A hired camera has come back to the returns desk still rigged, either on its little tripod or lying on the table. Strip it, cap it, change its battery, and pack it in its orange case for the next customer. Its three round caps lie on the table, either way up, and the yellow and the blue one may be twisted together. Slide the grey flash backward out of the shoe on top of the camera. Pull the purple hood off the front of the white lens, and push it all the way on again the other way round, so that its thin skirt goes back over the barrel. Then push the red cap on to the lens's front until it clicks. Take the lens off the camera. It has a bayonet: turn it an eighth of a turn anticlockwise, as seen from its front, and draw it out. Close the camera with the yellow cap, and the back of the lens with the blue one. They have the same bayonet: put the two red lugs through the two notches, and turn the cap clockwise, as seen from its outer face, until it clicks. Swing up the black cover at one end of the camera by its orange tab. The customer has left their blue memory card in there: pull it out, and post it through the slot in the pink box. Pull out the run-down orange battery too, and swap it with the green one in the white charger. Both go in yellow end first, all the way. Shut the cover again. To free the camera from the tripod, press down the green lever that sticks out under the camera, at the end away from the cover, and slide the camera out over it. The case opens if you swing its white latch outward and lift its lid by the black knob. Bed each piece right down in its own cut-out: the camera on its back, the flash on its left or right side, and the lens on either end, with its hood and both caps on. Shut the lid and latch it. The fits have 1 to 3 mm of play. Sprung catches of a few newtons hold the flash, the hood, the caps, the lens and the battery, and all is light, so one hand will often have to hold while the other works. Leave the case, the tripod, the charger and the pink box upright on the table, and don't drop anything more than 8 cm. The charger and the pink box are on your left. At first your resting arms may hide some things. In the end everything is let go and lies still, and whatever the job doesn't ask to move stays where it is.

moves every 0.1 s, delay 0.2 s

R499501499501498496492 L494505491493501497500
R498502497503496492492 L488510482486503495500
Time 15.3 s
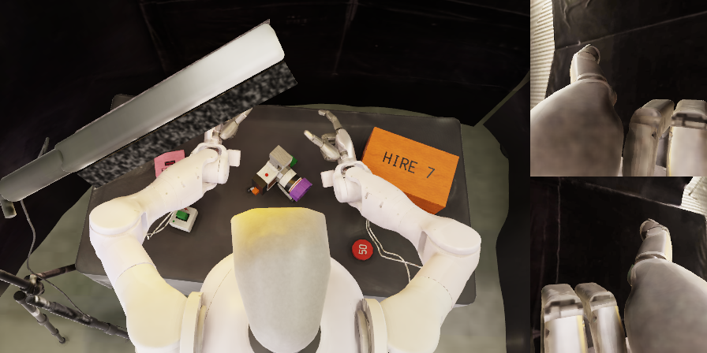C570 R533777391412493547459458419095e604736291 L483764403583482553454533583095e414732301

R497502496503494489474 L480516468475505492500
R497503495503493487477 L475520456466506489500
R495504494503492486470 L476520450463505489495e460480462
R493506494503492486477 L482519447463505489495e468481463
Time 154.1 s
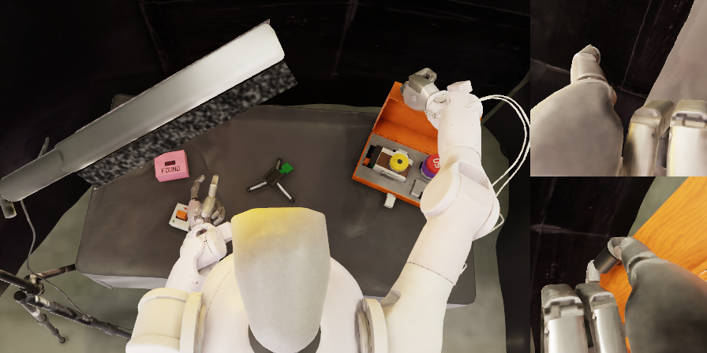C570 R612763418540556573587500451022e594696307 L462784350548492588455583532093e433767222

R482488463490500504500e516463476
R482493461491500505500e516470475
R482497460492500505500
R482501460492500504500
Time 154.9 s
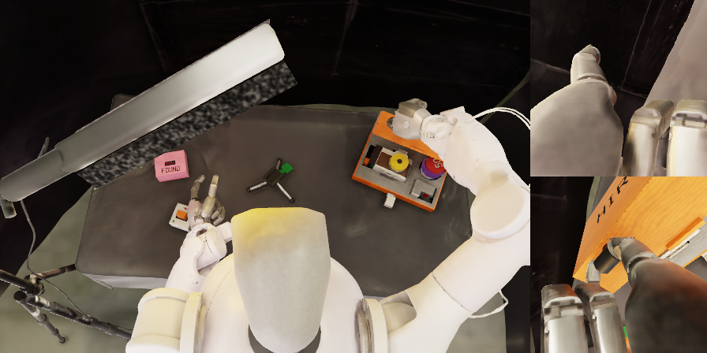C570 R597761384532578554587498452022e603669290 L462784350548492588455583532093e433767222

R484520466494500503500
R485525468495500503500
R486528470495500502500
R488531474496500502500
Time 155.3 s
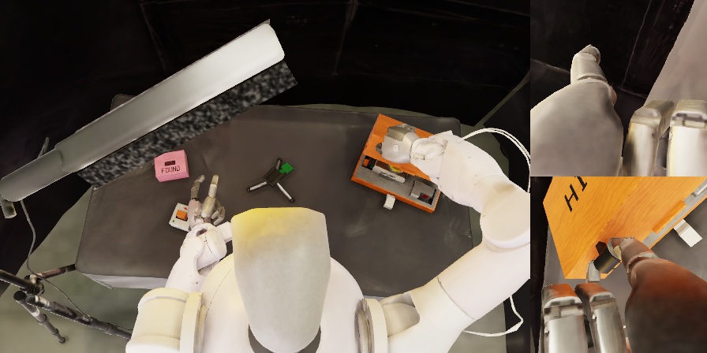C570 R589769369528584547588498452022e606667286 L462784350548492588455583532093e433767222

R490533477496500502500
R492530482497501501500e494509513
R494527486498501501500e492509515
R496523490
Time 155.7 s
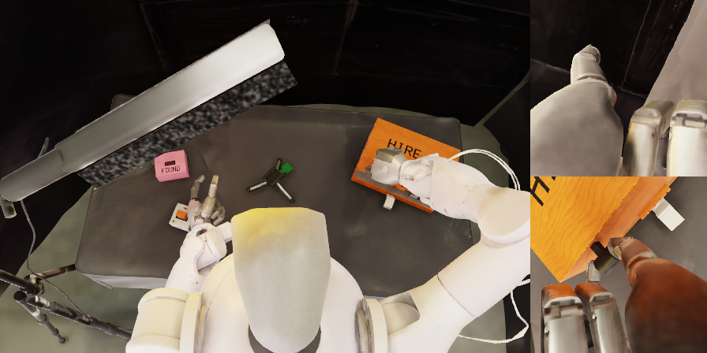C570 R584783358525587541588497452022e606671288 L462784350548492588455583532093e433767222

R498520493499500500500
R499514495
R500509497
R501504499499500500522e493500506
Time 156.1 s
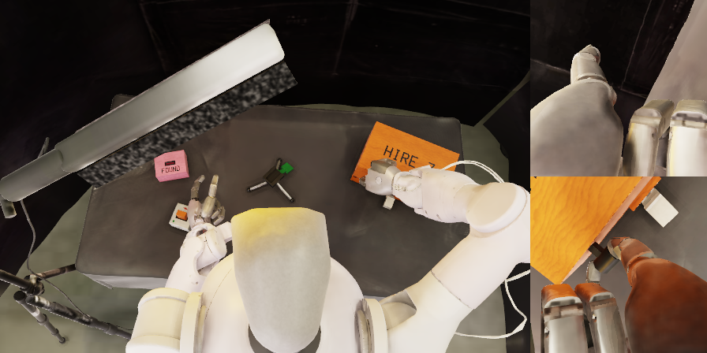C570 R582792354524589539588497452022e604675293 L462784350548492588455583532093e433767222

R501501500499500500522e493497505
R500500500500500500511
hold
hold
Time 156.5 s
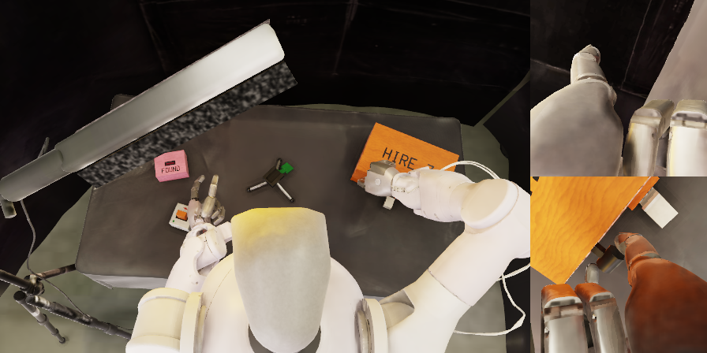C570 R582794354524589539588497452039e603675295 L462784350548492588455583532093e433767222

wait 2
R499495498
R498491496
R498486490499500502500
R497482483498500505500
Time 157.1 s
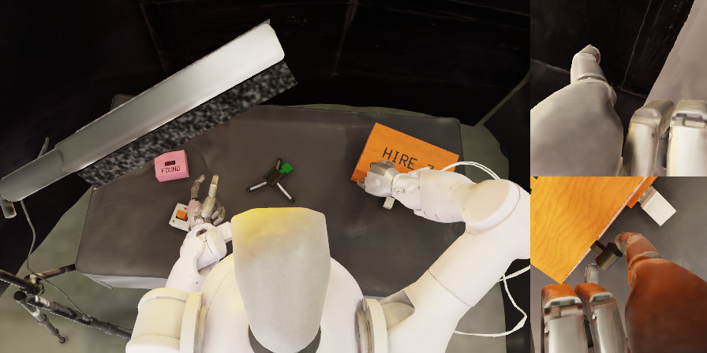C570 R582792353524589539588497452040e603674293 L462784350548492588455583532093e433767222

R501491480497502510479e508492487
R505502478496504513479e513503488
R509515479497509514480
R512525482498514514488
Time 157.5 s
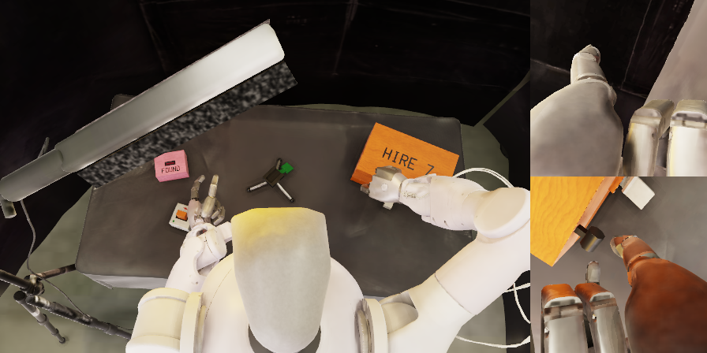C570 R582788345514593535587505450024e607672288 L462784350548492588455583532093e433767222

R516534482500519513492
R518539483501522513500
R513531487501517510500e526539477
R509521492501512506500e521530476
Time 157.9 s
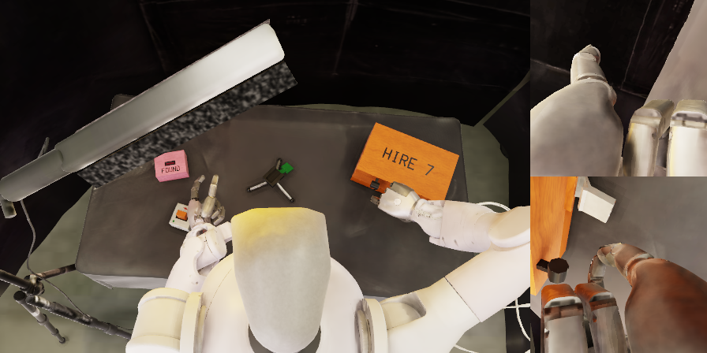C570 R588800337503595532570521432000e617683283 L462784350548492588455583532093e433767222

R505510496500506503500
R502502498
hold
hold
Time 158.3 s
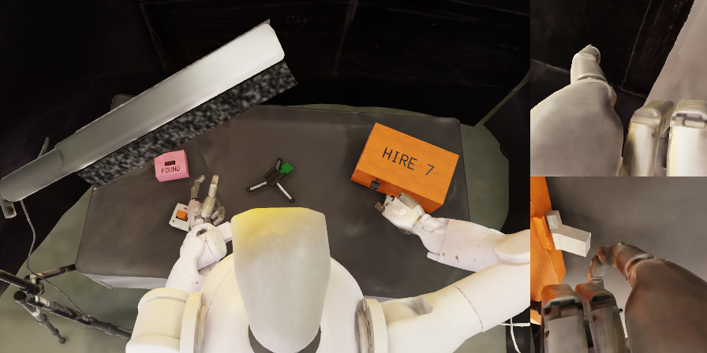C570 R591807334500595532557527423000e623694277 L462784350548492588455583532093e433767222

hold
R499503500
R498506500
R500509501
R501510504e503513496
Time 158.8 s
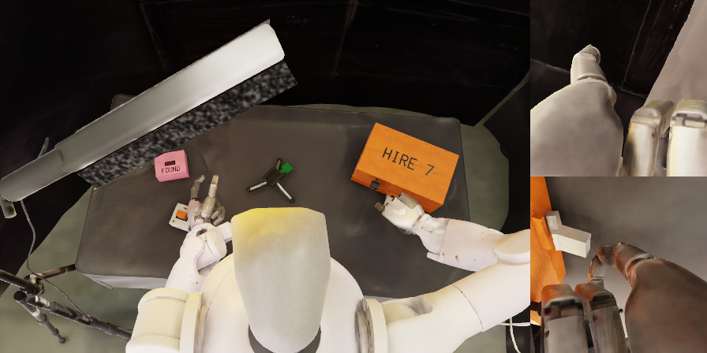C570 R591808334499595532557527422000e623694277 L462784350548492588455583532093e433767222

R502505506e505510493
R505500506
R504492508
R505487509
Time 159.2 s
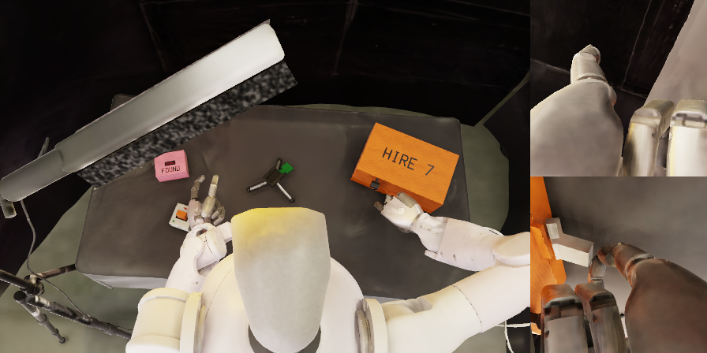C570 R591811336499595532557527423000e624698276 L462784350548492588455583532093e433767222

R505487510
R505488510
R504491508
R503495506
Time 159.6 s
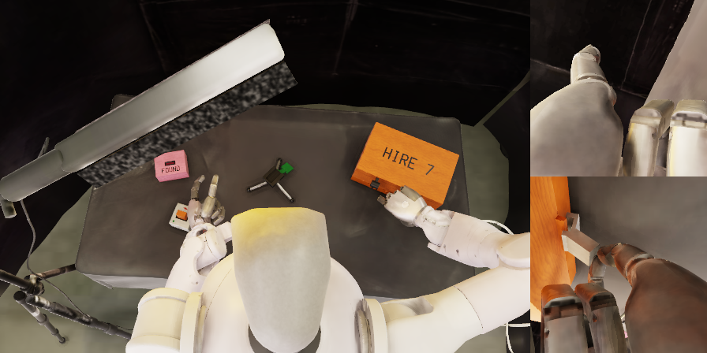C570 R593806340499595532557527423000e624695275 L462784350548492588455583532093e433767222

R502498503
R501499502e502502496
R499499496e504502491
R496499490
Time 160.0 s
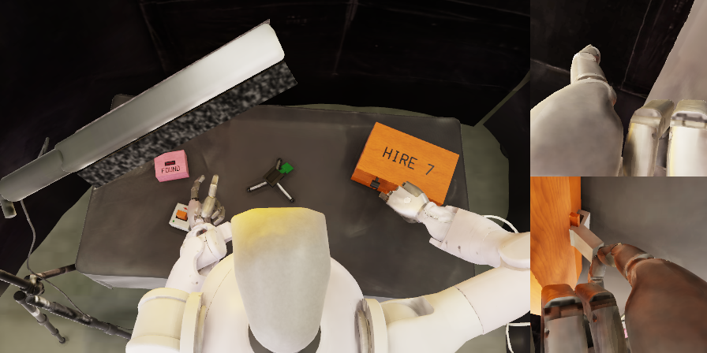C570 R594804341499595532558527423000e625694274 L462784350548492588455583532093e433767222

R494497484501499500514
R494494479502499500509
R497493485502499500525
R499492492502498501522
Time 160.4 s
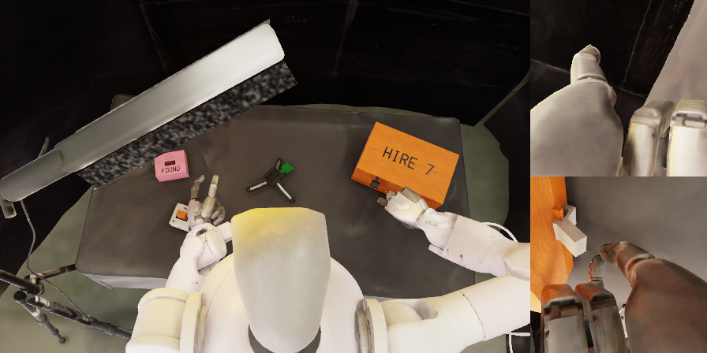C570 R592803336499594533558528423005e627694269 L462784350548492588455583532093e433767222

R499493494502498501533
R500494495501499500525e498492501
R500495497501500500534e497491504
R500495498501500500525
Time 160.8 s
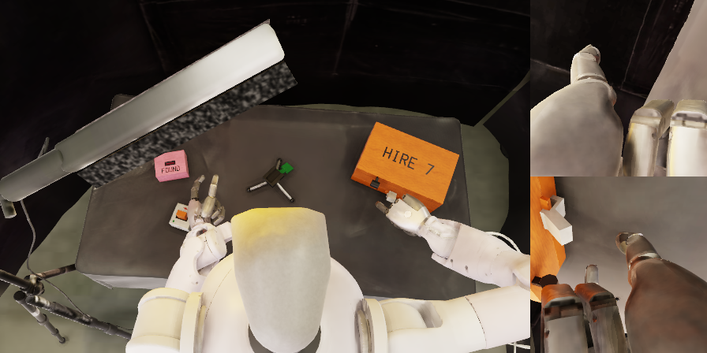C570 R591800332497593535560530426045e628692264 L462784350548492588455583532093e433767222

R500489497499501500528
R500483497498502499519
R500481497498502499511
R501481497498502499500
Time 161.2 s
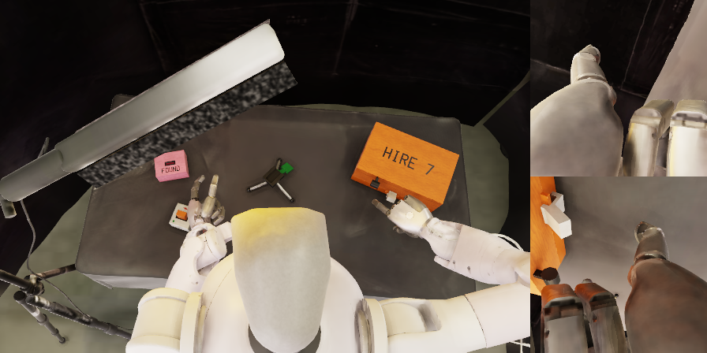C570 R591796330498594535559529424086e627687265 L462784350548492588455583532093e433767222

R500489499
R500497501e495494506
Re497497506
hold
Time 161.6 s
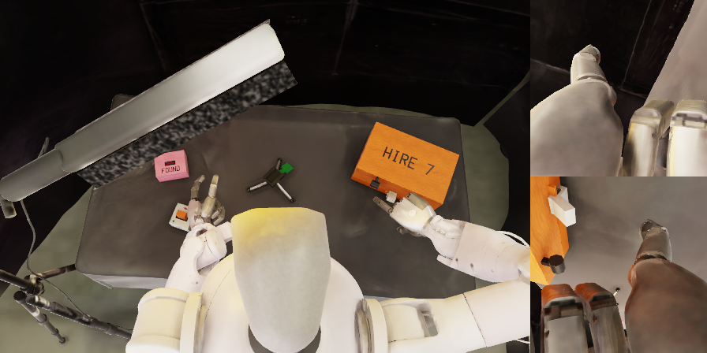C570 R591791329500594533557527423092e624679266 L462784350548492588455583532093e433767222

hold
hold
hold
hold
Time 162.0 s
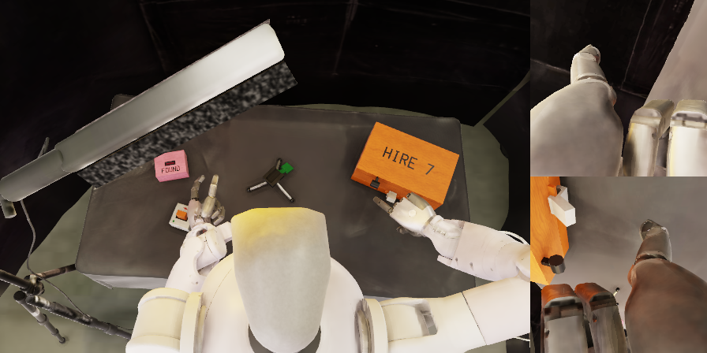C570 R591791329500594533557527423092e623679267 L462784350548492588455583532093e433767222

hold
hold
hold
hold
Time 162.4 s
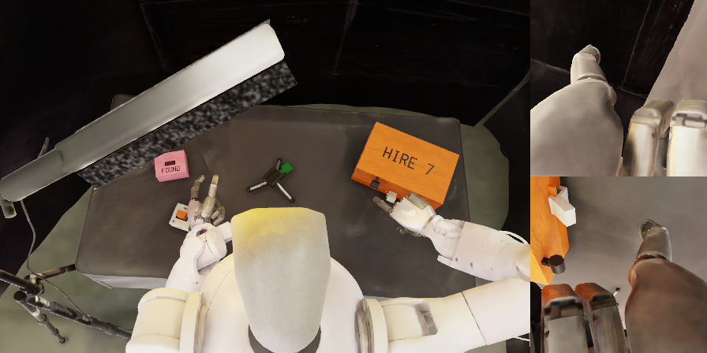C570 R591791329500594533557527423092e623679267 L462784350548492588455583532093e433767222

hold
hold
hold
hold
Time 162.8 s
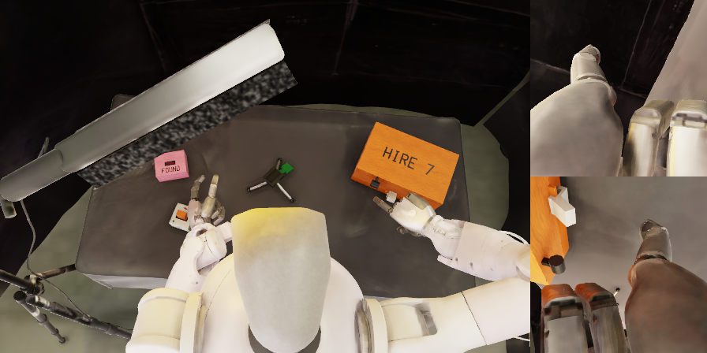C570 R591791329500594533557527423092e623679267 L462784350548492588455583532093e433767222

done
